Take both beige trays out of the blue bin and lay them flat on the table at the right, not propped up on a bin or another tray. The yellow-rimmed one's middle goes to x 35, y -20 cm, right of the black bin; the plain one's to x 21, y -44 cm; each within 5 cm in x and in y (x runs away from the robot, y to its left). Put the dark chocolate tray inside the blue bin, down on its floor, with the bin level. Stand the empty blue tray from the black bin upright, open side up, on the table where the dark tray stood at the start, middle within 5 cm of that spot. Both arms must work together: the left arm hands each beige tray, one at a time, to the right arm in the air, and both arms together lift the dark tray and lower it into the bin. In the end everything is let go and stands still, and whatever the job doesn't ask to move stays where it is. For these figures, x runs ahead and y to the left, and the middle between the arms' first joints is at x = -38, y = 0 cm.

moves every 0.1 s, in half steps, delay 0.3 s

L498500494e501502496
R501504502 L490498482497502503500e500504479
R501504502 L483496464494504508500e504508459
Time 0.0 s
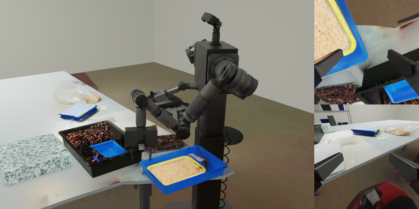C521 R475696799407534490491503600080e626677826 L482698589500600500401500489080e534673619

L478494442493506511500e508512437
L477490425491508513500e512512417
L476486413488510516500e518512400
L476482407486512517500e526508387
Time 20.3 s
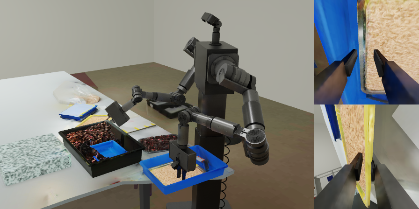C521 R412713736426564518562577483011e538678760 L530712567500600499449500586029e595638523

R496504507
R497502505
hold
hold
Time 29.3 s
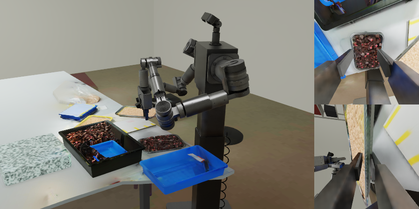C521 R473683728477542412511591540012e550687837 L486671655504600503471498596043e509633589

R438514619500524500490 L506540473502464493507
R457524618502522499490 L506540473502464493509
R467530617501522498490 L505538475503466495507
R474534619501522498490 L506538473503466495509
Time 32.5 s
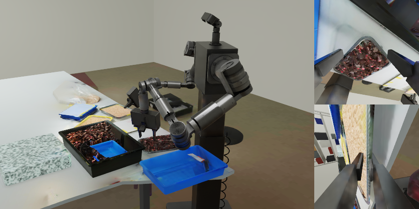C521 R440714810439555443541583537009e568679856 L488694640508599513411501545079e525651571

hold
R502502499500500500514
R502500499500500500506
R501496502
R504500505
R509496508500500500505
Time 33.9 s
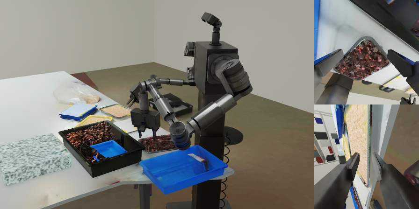C521 R446708815439556443541583538022e573675862 L488694640508599513411501545079e525651571

R539482390502480501506
R538486379502478501500
R538482378503478503500
R537480376503478503505
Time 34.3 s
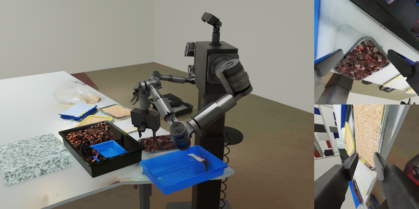C521 R455701803445557439536582544027e575673864 L488694640508599513411501545079e525651571

R537482374503478503505e465534454
R535480374501478504500e460536445
R536478372499478502500
R540484379501478502505
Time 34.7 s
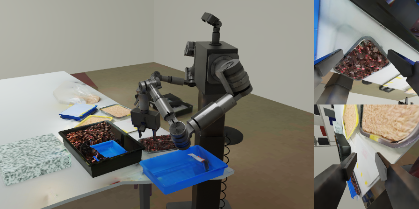C521 R463699778454559433528581552032e570677859 L488694640508599513411501545079e525651571

R545486380501478504500
R554496389499478504500
R563504397499476502500
R567512406499476502500
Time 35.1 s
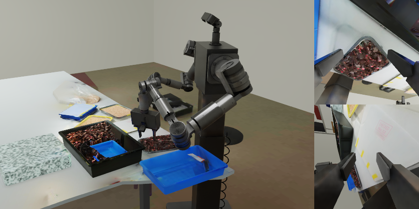C521 R472697752465559427518580557036e562684848 L488694640508599513411501545079e525651571

R571514409497478503500
R575516410497478503500e514524450
R577516410499476502500
R577518410498476501500
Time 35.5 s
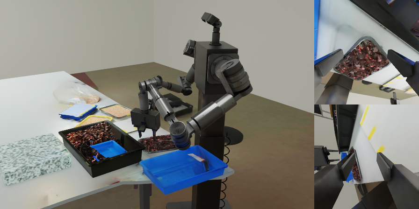C521 R485698732476558422505581559037e559688839 L488694640508599513411501545079e525651571

R575516410497476503500
R572516415497478503500
R569516418499478502500
R552510438498484501500
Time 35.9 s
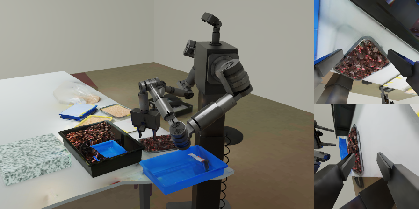C521 R501702713489557419493581558037e561692829 L488694640508599513411501545079e525651571

R537504455498490501500e504508465
R516502478
R505498494
hold
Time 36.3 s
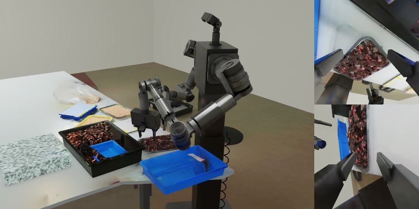C521 R513705699499556417483581555037e561694821 L488694640508599513411501545079e525651571

hold
R503502497
R507504496
R517512493
R524518490
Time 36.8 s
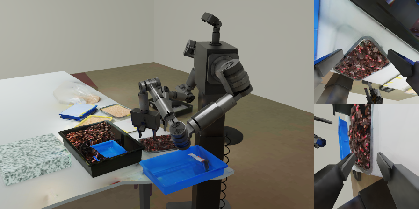C521 R514705697499556417482582555037e562695819 L488694640508599513411501545079e525651571

R528520489
R527518485
R521514481
R514508479
